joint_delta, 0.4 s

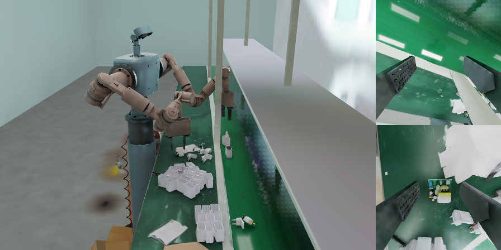R joints -39 107 18 -80 46 108 -42, 247 -1 44, 0 1 -100, 81 59 0, 67. L joints -128 -106 85 -105 24 137 -29, 440 422 130, 6 0 -100, 66 -75 4, 82. Camera 942 -1739 873, -32 88 -34, 94 34 0

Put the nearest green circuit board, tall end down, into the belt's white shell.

R479499476527483461475498
